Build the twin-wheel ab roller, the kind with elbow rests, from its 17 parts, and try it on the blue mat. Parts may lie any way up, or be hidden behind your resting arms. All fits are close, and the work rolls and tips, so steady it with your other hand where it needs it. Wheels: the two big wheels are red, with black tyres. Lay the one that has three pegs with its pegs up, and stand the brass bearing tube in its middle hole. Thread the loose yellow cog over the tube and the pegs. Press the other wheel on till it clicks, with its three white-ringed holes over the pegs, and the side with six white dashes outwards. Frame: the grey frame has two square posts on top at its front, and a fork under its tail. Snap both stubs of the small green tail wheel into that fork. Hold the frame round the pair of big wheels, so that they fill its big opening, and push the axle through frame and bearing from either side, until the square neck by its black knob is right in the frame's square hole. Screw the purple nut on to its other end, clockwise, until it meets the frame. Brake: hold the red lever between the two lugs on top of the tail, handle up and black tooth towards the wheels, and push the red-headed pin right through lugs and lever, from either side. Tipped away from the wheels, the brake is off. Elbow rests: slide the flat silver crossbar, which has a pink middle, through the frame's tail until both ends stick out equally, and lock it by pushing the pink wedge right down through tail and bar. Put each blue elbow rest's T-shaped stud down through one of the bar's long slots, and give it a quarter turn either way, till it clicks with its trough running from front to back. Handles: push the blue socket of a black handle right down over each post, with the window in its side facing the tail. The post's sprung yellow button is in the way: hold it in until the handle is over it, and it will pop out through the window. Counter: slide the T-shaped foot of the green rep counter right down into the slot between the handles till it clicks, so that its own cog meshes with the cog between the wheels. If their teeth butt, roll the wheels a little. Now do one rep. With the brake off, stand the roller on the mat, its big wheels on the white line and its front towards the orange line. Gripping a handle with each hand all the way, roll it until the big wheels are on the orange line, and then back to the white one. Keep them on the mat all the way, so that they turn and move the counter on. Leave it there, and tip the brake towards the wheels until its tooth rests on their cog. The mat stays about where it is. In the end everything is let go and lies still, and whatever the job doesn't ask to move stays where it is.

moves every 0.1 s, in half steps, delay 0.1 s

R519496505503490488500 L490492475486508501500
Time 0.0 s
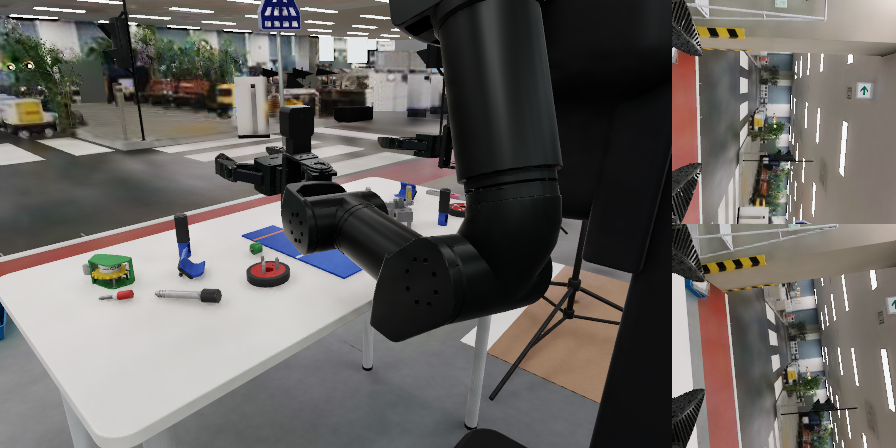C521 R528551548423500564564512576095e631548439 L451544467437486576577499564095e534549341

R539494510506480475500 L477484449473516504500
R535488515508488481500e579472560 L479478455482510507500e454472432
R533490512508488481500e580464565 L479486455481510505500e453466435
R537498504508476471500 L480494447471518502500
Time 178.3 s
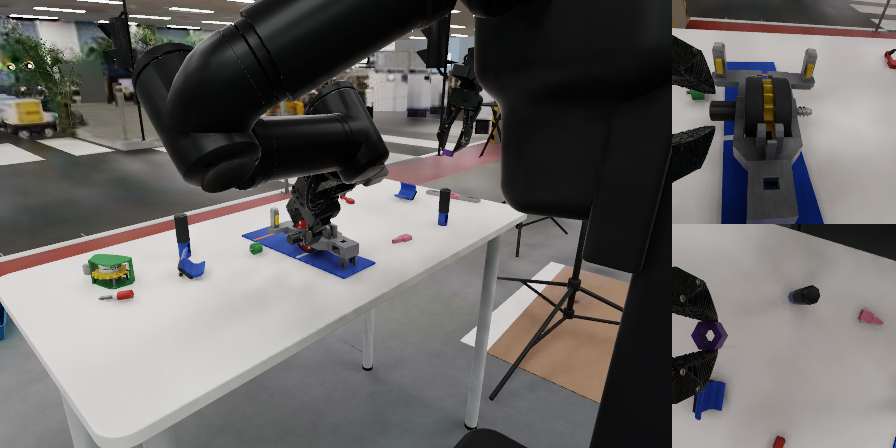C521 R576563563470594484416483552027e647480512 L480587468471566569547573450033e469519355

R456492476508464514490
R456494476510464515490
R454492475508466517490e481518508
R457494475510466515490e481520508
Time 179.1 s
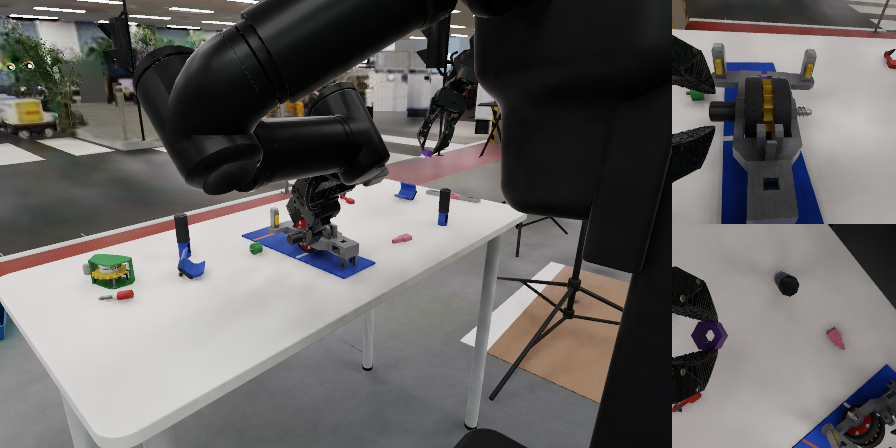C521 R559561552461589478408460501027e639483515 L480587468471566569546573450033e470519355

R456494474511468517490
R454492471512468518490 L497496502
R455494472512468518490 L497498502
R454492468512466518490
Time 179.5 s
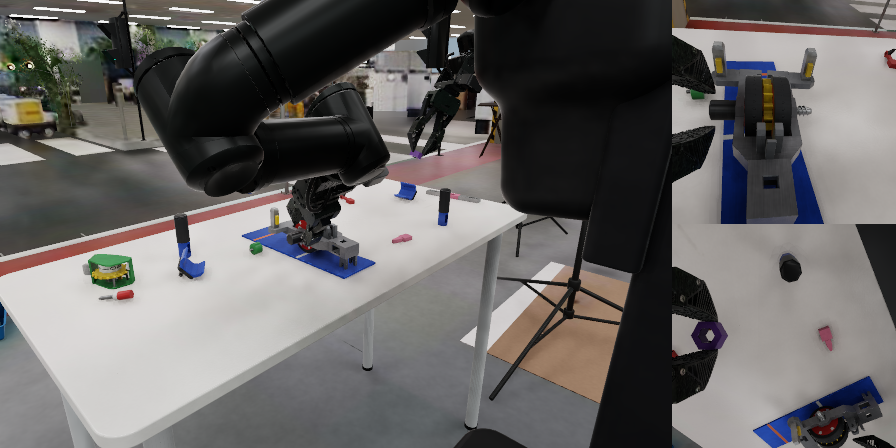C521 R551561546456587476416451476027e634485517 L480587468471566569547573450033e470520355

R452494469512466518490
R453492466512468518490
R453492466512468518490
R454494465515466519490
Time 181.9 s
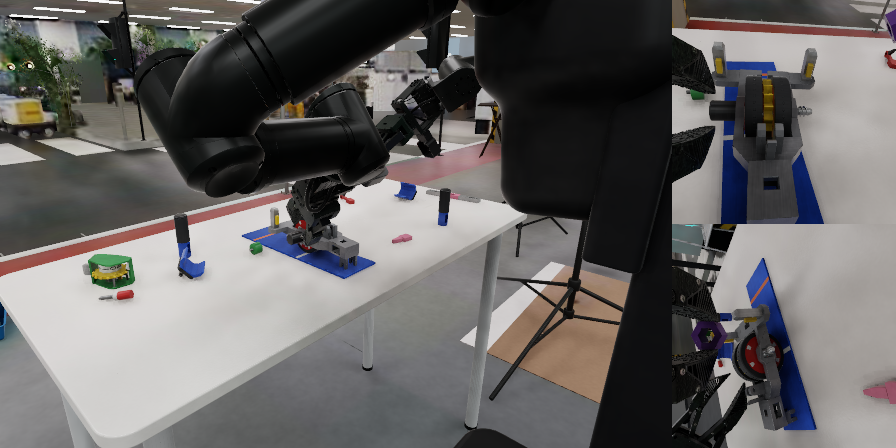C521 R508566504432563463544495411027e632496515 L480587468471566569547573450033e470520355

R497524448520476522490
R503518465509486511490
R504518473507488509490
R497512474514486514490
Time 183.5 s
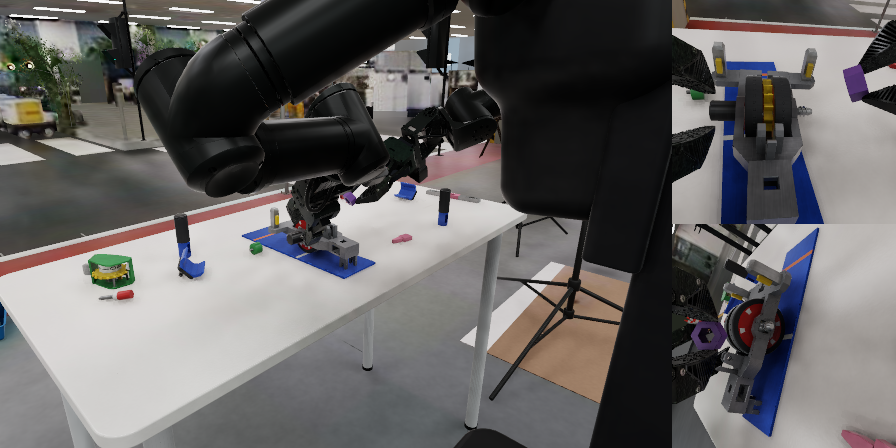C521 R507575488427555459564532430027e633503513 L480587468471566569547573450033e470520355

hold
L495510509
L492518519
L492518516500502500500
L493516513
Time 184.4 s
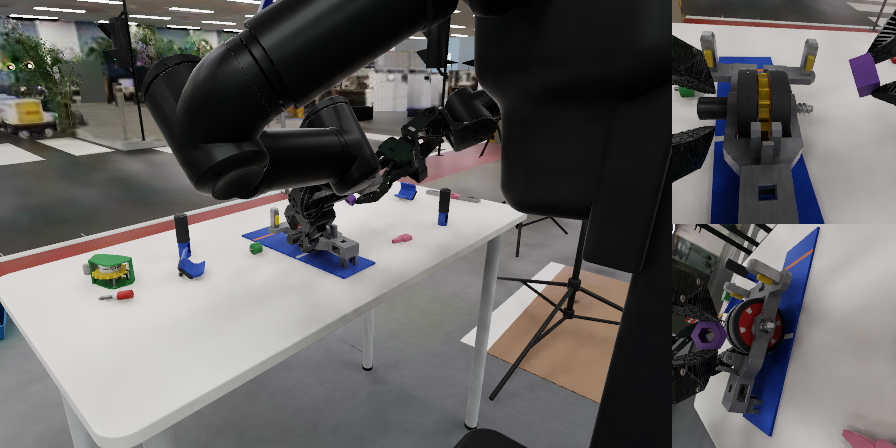C521 R507575488427555459564532430027e633503513 L478592472472566570546573449033e471521357

L495506509
L493508511
L493506511
L497502505500500500466
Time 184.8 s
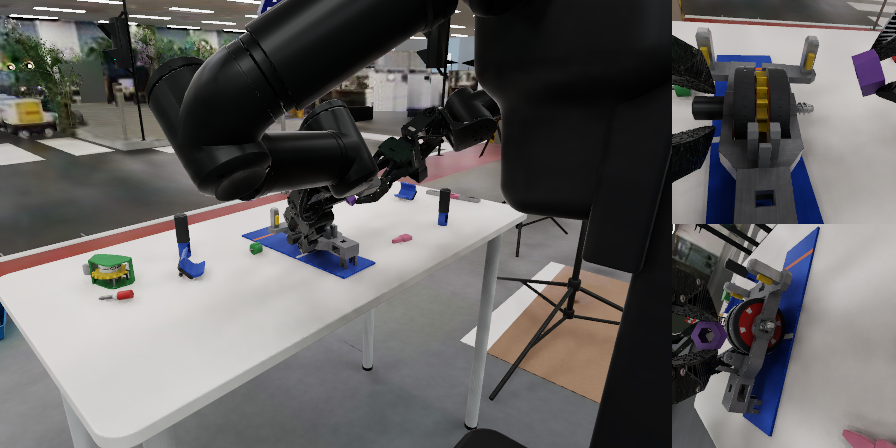C521 R507575488427555459564532430027e633503513 L478594474472566569546573449033e471522358

L497500502500500500466
L498500501500500500475
L500500500500500500477
L500500500500498500477
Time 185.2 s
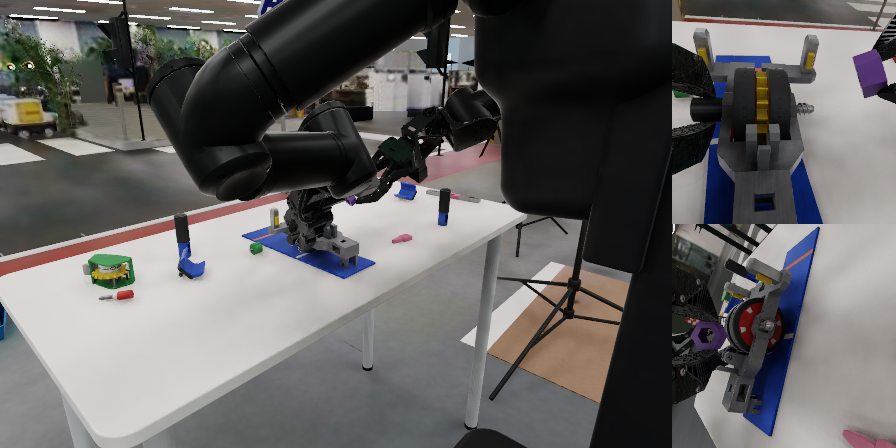C521 R507575488427555459564532430027e633503513 L477594475472566570546573449024e471522359

L500500500500498500477
hold
hold
hold
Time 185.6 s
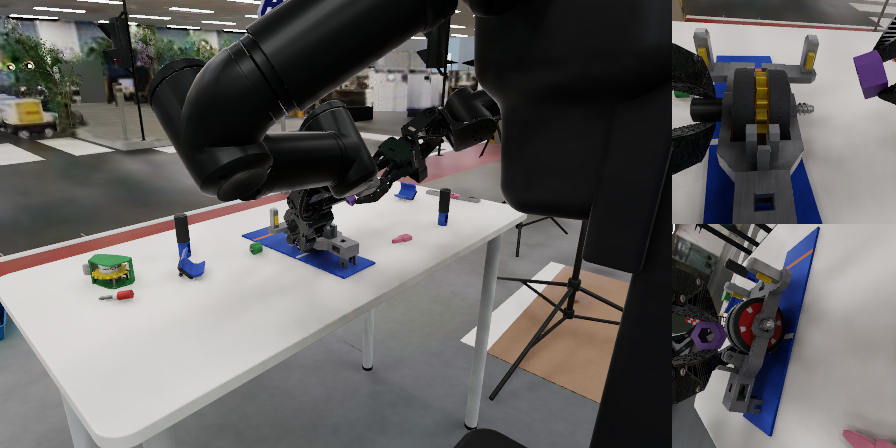C521 R507575488427555459564532430027e633503513 L477594475472566569546573449024e471522359

hold
L499502498504504492490
L496504495509506485490
L488506492510506484490
L488506492510506487490
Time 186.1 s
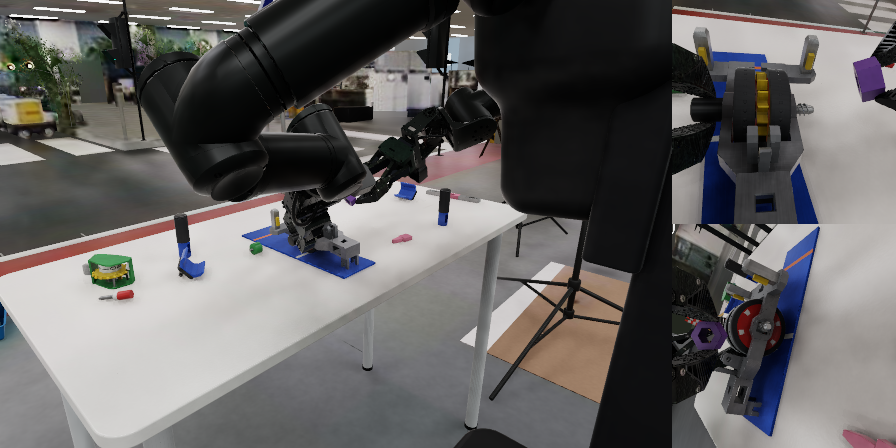C521 R507575488427555459564532430027e633503513 L478594475479565573550571451024e470520354

L488506492510506487490
L488506492510506484490
L489508493510506484490
L489508493510506487490
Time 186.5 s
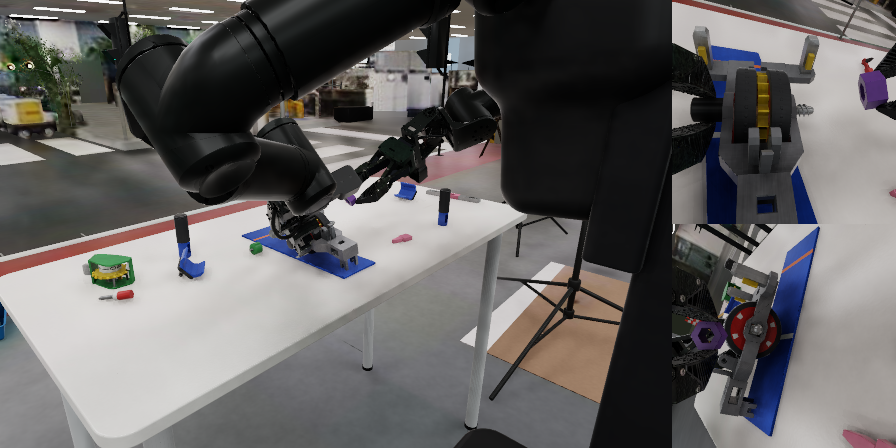C521 R507575488427555459564532430027e633503513 L477595474491561579555569453024e470518347

L489508493509508485490
L491510492510508484490
L489510493510506484490
L492510493509506485490
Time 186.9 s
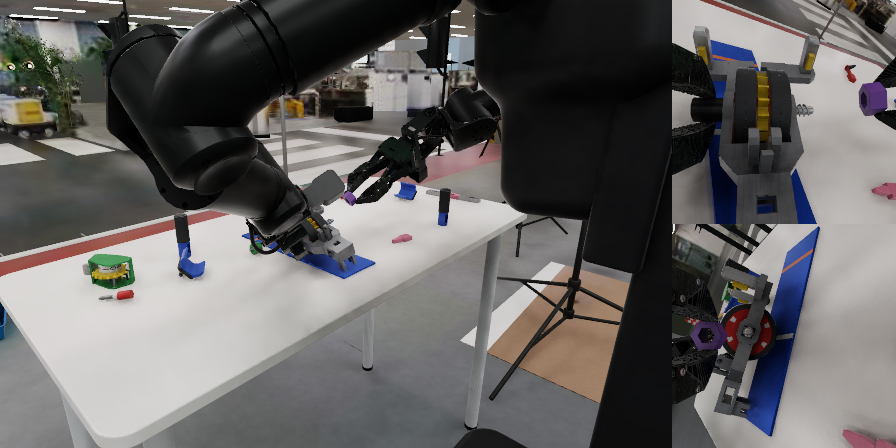C521 R507575488427555459564532430027e633503513 L477597473502555584560566455024e470516344

R487508493 L493510495509508485490
R473518486 L495510494510508484490
R471520482 L496510495510506487490
R476518486 L498510497507504489490
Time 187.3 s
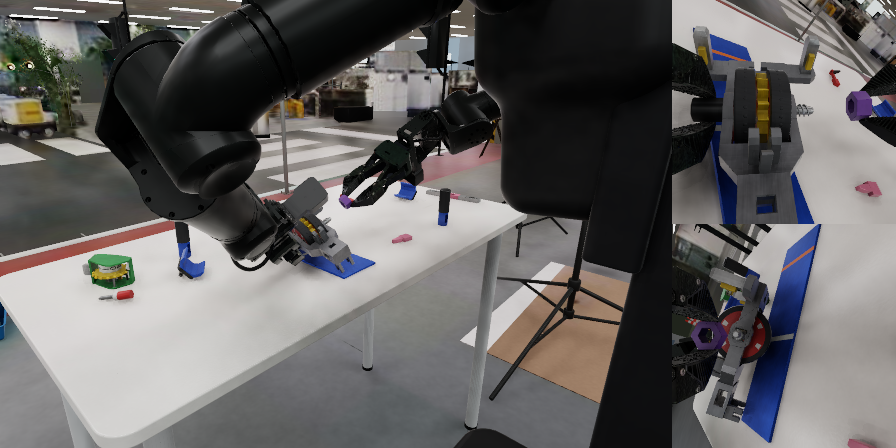C521 R504577486427555459564532430027e630505513 L476598472513548587565562456024e471517344

R481516489 L499508498505504491490
R489510493 L499506498503504495490
R491508495
R490510497
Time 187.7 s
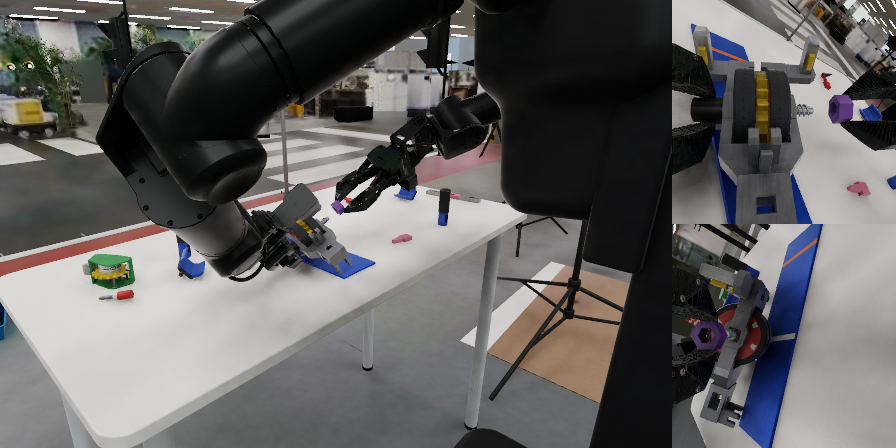C521 R500579484427554458564532430027e627508512 L476599472517543588567560457024e471519346

R491510495
R491510495
R489510493
R491510495
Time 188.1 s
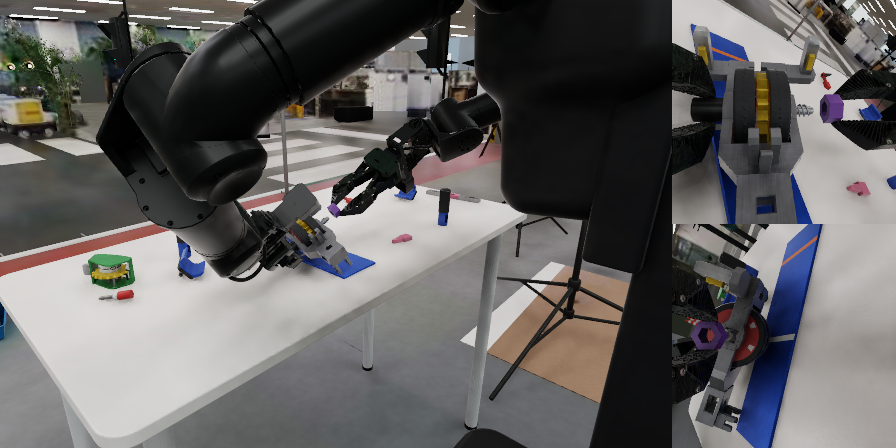C521 R498581483427555459564532430027e625509512 L476599472517543588567560457024e471519346

R496506498
R501504502
R501504502
R501504502
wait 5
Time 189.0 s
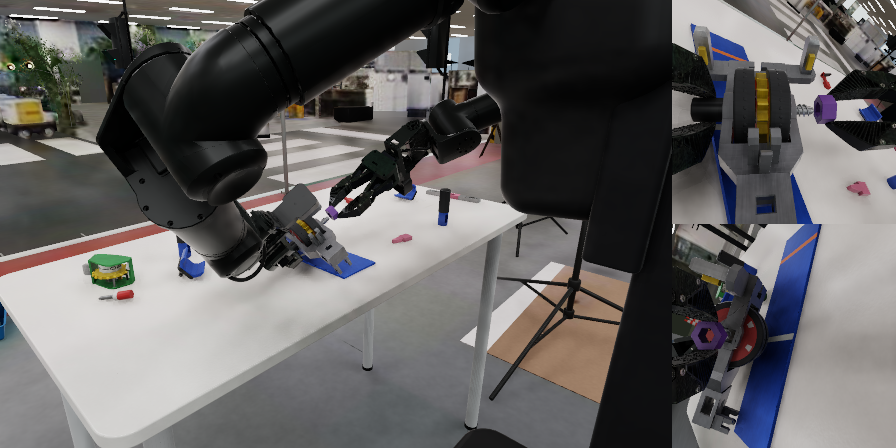C521 R497582483427555459564532430027e623510512 L476599472517543588567560457024e471519346

R500506503498500504490
R497510505497500505490
R496512501
R493508495
R492504493
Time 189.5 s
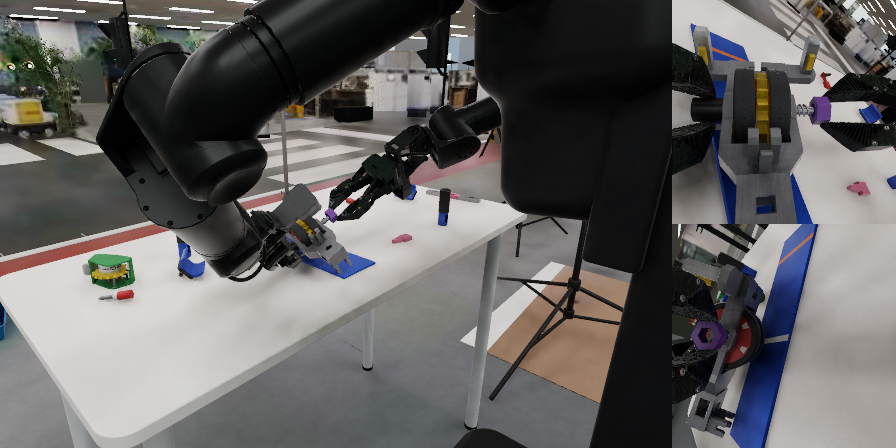C521 R497583483426553458563533430027e623512511 L476599472517543588567560457024e471519346

R492506496
R493502495481512489490
R498500497461526477490
R499500498456532474490
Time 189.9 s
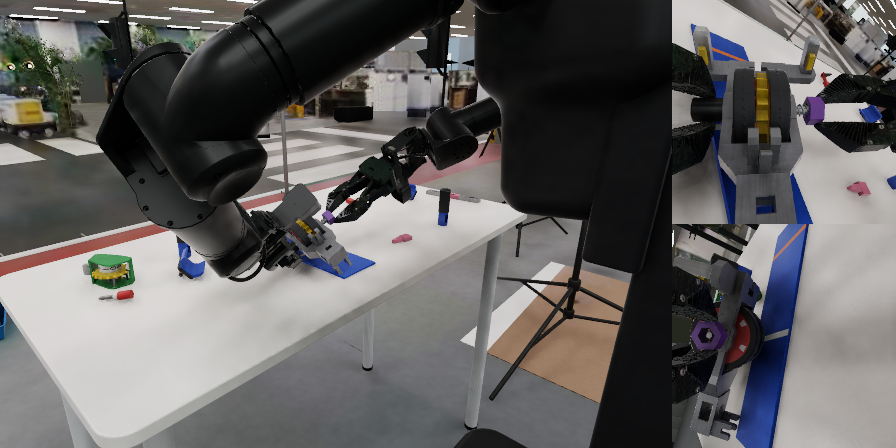C521 R495584482426552458560522423028e622513511 L476599472517543588567560457024e471519346

R499500498456532474490
R499500498454532475490
R499500498454532475490
R499500498456530474490
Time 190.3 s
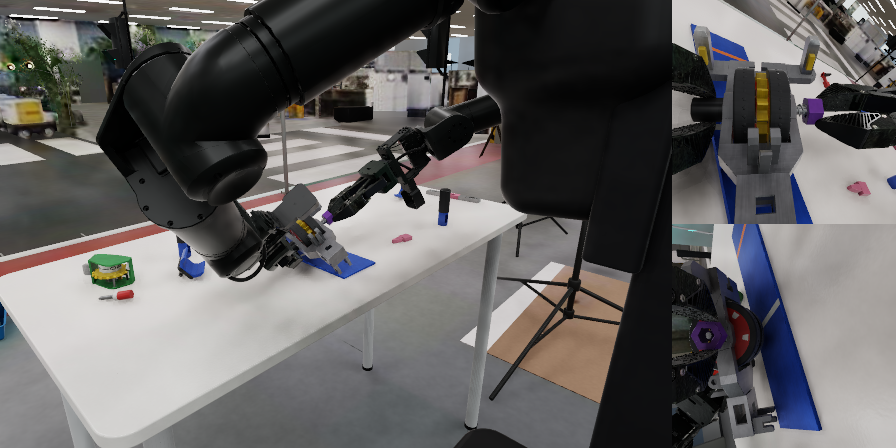C521 R495584482426552458540483410027e621513510 L476599472517543588567560457024e471519346

R497500500456530474490
R497500500456532474490
R497500500456532474490
R497500500454532475490
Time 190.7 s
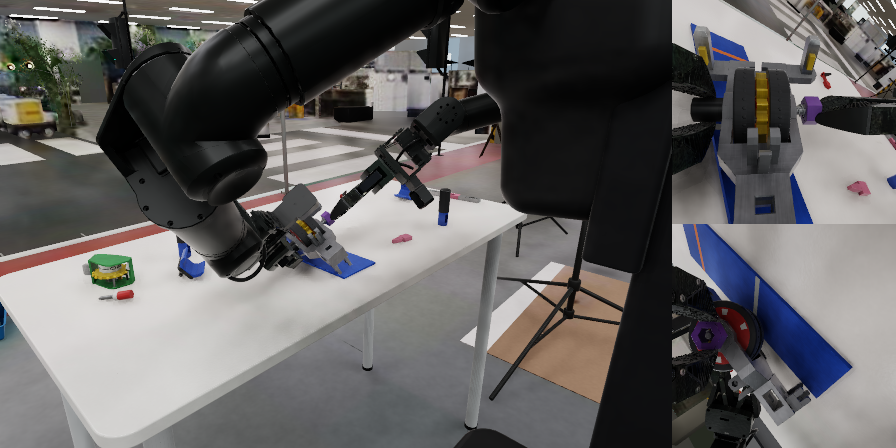C521 R495584481427553457512448415027e620515510 L476599472517544588567560457024e471519346

R497500500454532475490
R497500500456532474490
R497500500456532474490
R498500501441542468490
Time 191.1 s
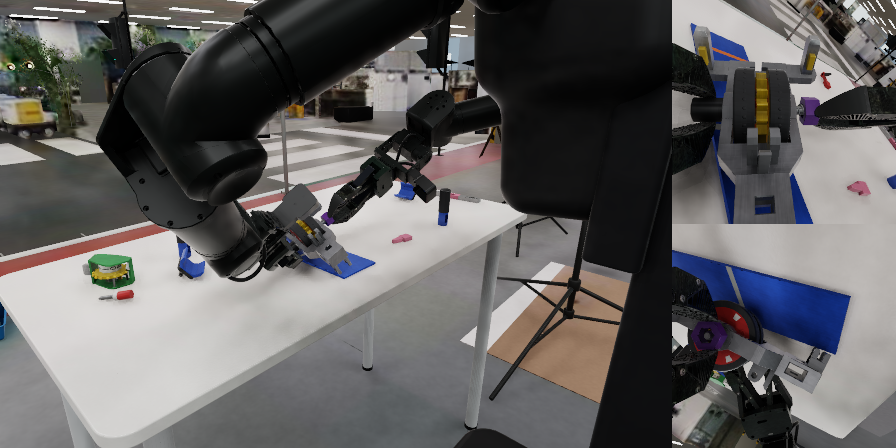C521 R495584481427553457481424438027e619518508 L476599472517544588567560457024e471519346

R498500501426550459490e504534473
R498502501424554456490e509538470
R496500501424556456490
R498500501422556457490
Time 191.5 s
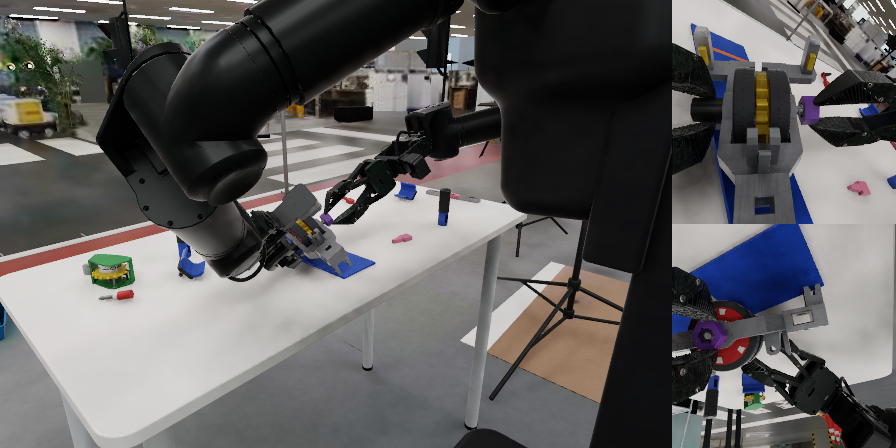C521 R494584481427553456443418496027e620523504 L476599472517544588567560457024e471519346

R498500501422554457490
R498500501424554456490
R498500501425554455490
R500500503424554456490
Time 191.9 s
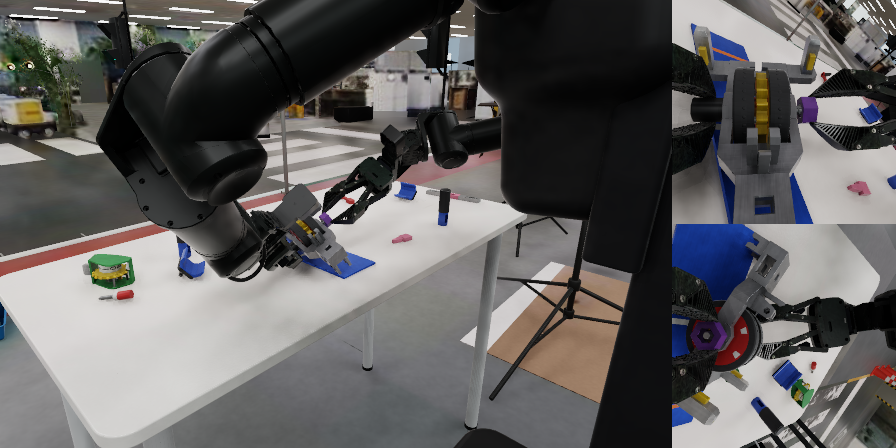C521 R494584481426551456433457561027e624528499 L476599472517544588567560457024e471519346

R500500503424556456490e502528470
R500502503425556455490e492532468
R500500503423554454490
R500500503423554454490
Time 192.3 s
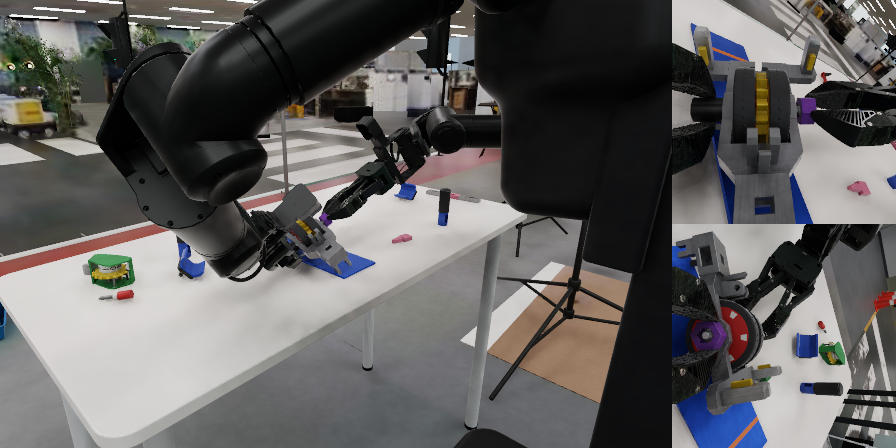C521 R493584481426551457462521590027e623533494 L476599472517544588567560457024e471519346

R499502506423556454490
R499502506424556456490
R499502506421556455490
R500502503420556457490
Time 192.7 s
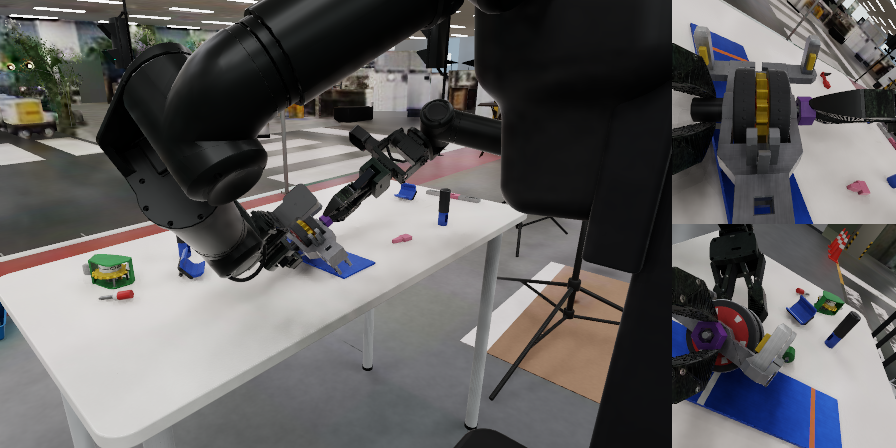C521 R493585481426553458512572568027e614541484 L476599472518543588567560457024e471519346

R500500503420558457490
R500502503414562453490
R501502502402568448490
R504504499391572441490e521524424
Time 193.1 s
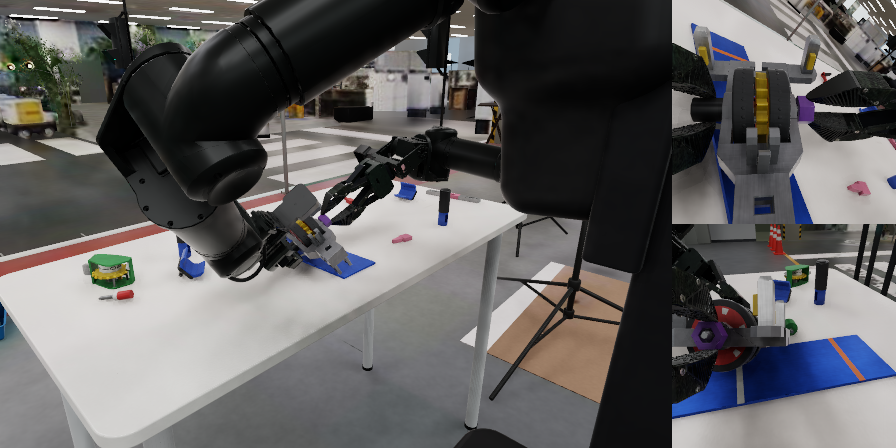C521 R493585481426553460549585522027e603547469 L476599472517544588567560457024e471519346

R509504495386572440490e528520419
R511504488393568442490e518516417
R510500484398566446490e515512429
R507498487434542465490e510506458
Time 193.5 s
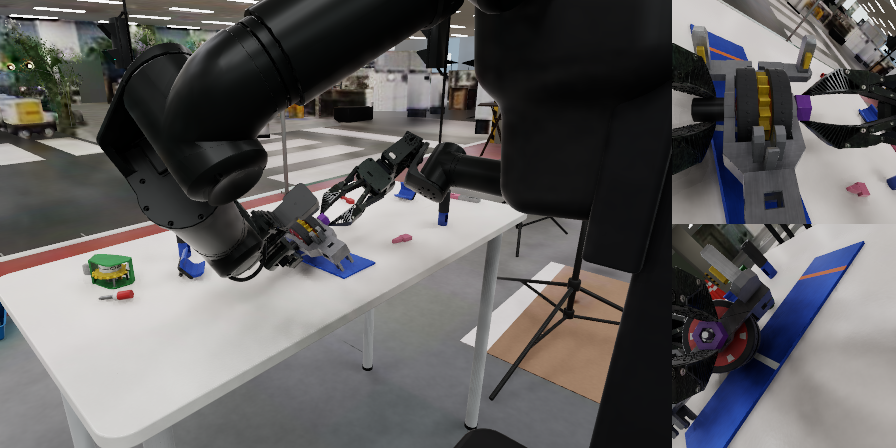C521 R492586483425553459566553447027e605550457 L476599472517543589567560457024e471519346

R507498487469518484490
R505498493495502497490
hold
hold
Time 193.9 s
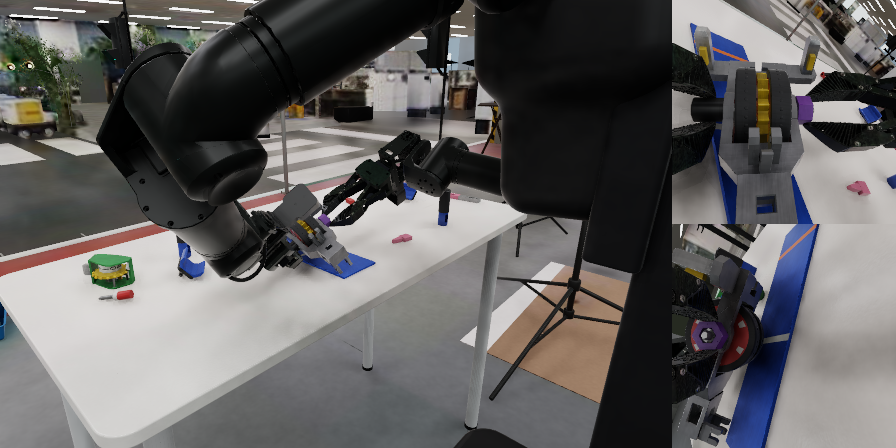C521 R493585481426552458563533430027e606551452 L476599472518543588567560457024e471519346

hold
R501500502500500500518
R501500502500500500518
R501500502500500500516
R501500502500500500507
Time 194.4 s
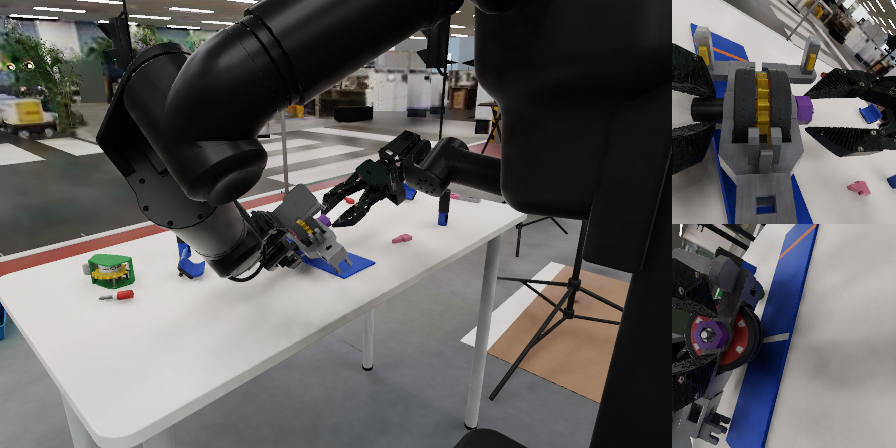C521 R493586481426552458563533430039e606551452 L476599472518544588567560457024e471519346

hold
hold
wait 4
R507494505
R515488509
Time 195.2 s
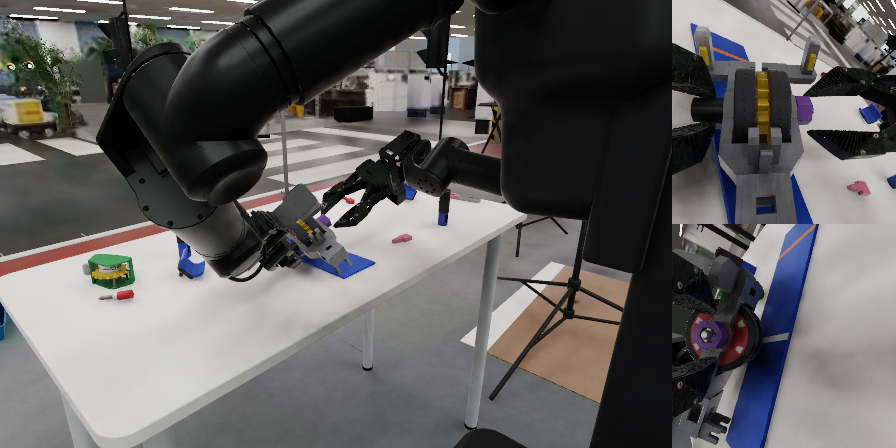C521 R494585481426552457563533430043e607551454 L476599472517544588567560457024e471519346

R512492508531480516500e543492558
R504498502560458534500e556482599
R510514500571448535500
R506512501571448535500
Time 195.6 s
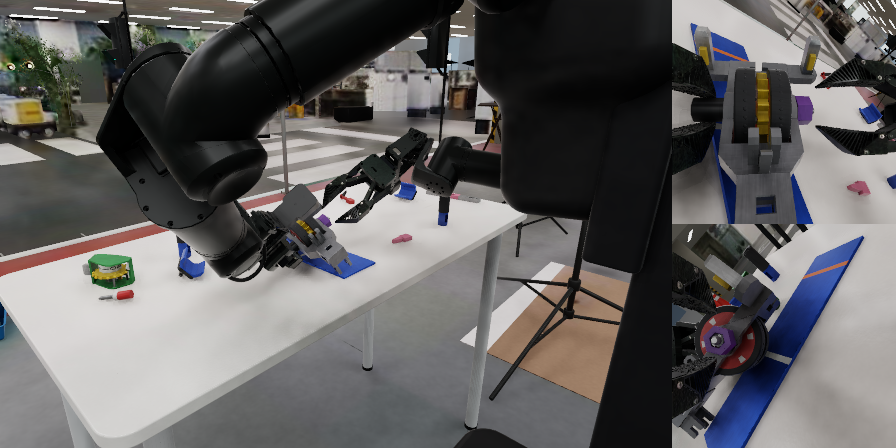C521 R495583482425551458566561455043e613549464 L476599472518544588567560457024e471519346

R504508502571450535500
R502504503570450536500e494468576
R500502503568450538500e493470565
R501502504571450538500
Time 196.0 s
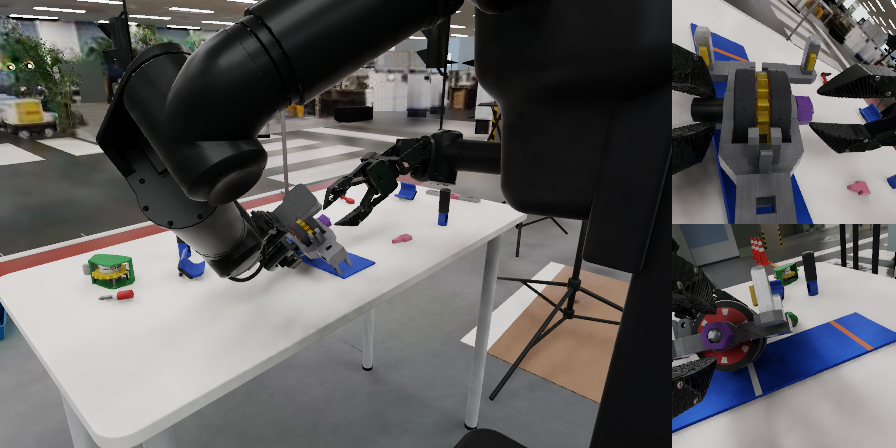C521 R495584481426552458550585517043e614543479 L476599472518544588567560457024e471519346

R498496501570450539500
R498492497571448541500
R499494496574448541500
R503496490572448540500
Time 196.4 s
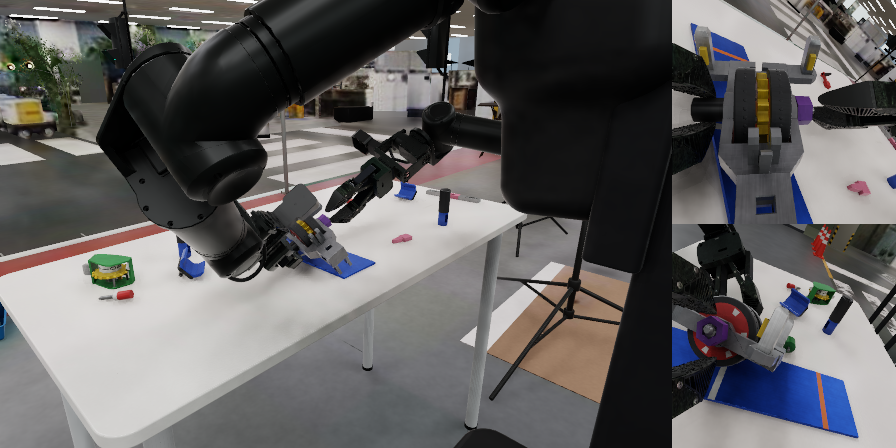C521 R494584483425552458510571570043e616538488 L476599472518544588567560457024e471519346

R503504485542468520500
R503508485511488504500
R493506491
R488506494
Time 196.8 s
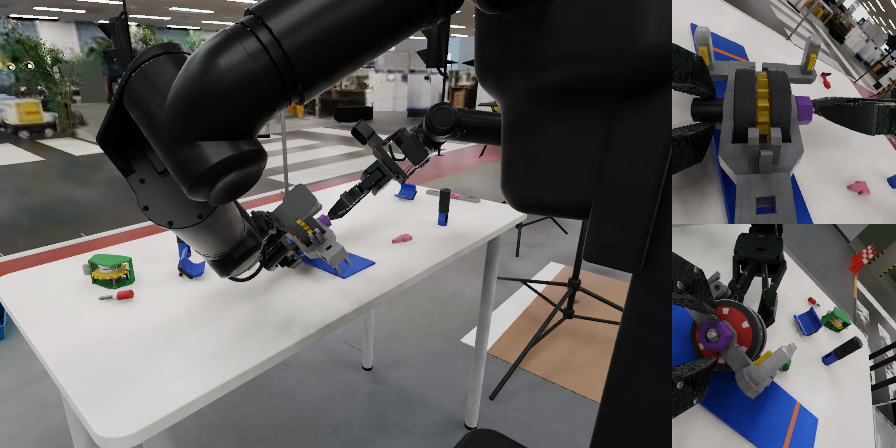C521 R494585482426552457487551585043e620534493 L476599472518544588567560457024e471519346

R487506493
R492504493500500500460
R495500497500500500460
R498500497500500500466
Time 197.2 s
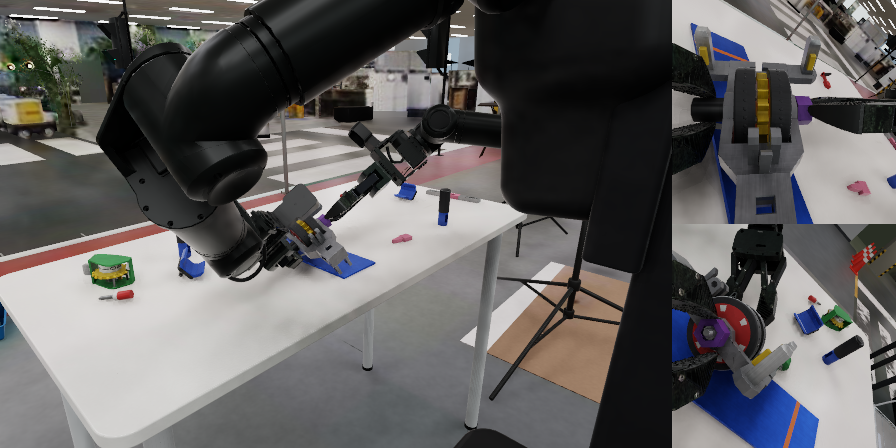C521 R493586481426552457487551585031e619535492 L476599472517544588567560457024e471519346

R497502500500500500474
R497502500500500500474
R497502500500500500474
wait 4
R499500498468524482490
R500500497436546464490
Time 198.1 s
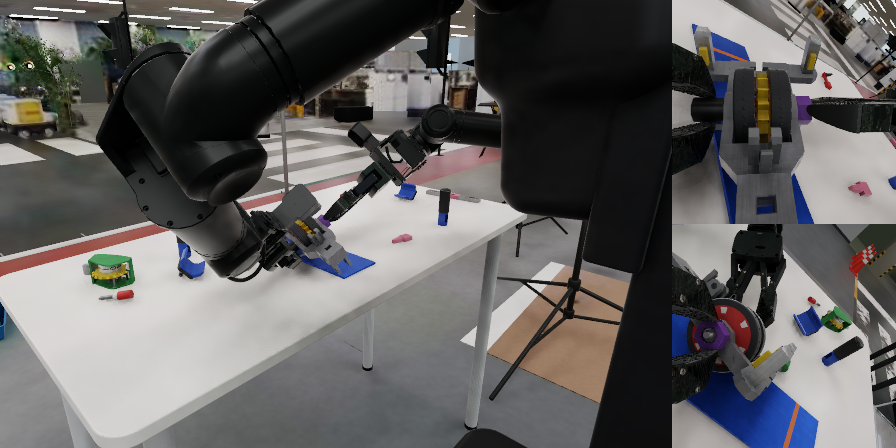C521 R493586481426552457491555583027e618536491 L475599471517544588567560457024e471519346

R499500498424554459490
R499500498422556457490
R497500500421558458490
R496500498417560456490
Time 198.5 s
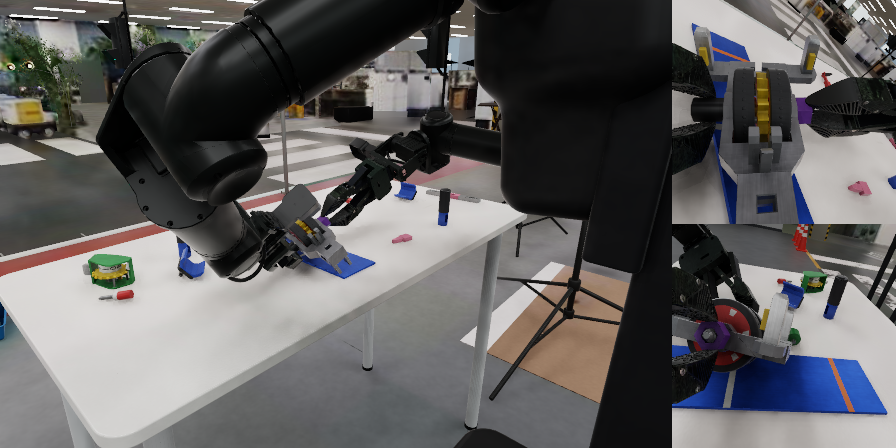C521 R493585480426554458536583543027e610543480 L475599471517544588567560457024e471519346

R499502498442540472490
R500502497473518488490e508506484
R500502500493504498490e511498504
hold
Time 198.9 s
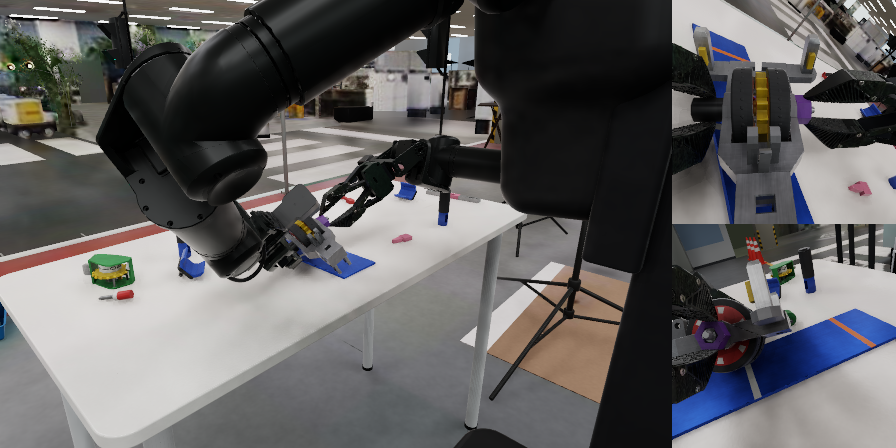C521 R492585480425552458555583507027e608547471 L475599471517544588567560457024e471519346

hold
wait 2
R499502498469524481490
R499502498437548463490
R499502496456534476490e515512458
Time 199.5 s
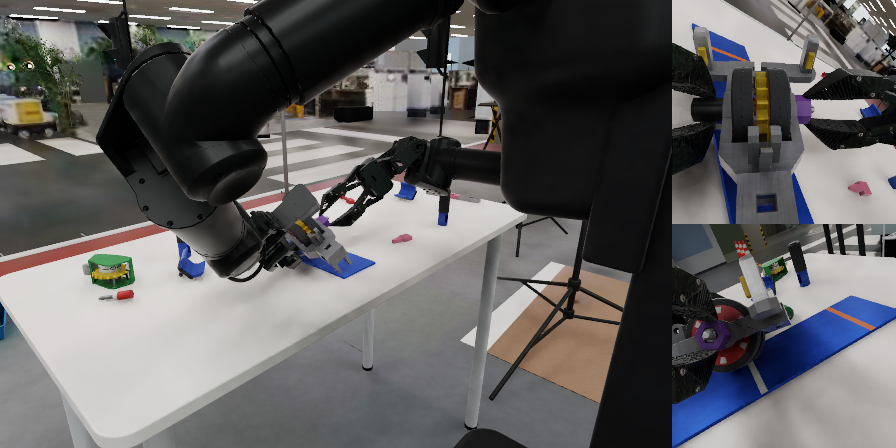C521 R492585480426553459562577488028e608548469 L475599471517544588567560457024e471519346

R501500494485510494490e515502496
hold
hold
hold
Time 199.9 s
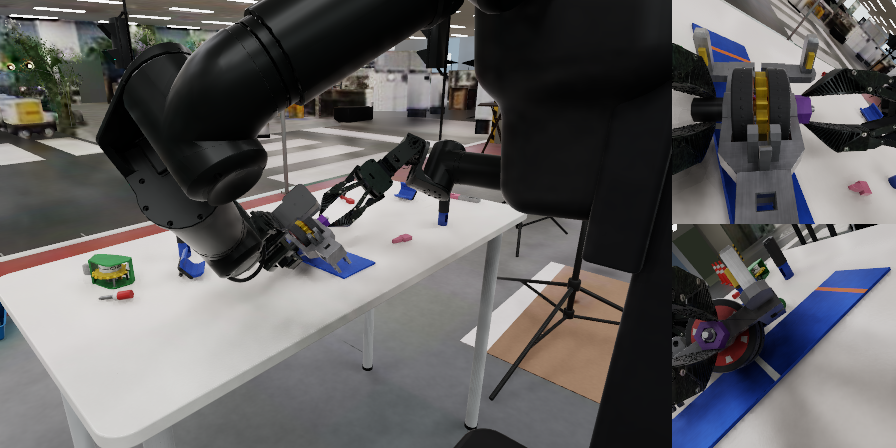C521 R492585480426553459565571473028e610549465 L476599471517544588567560457024e471519346

R500502497500500500514
R500502497500500500513
R502500499500500500511
R500498503498500501505
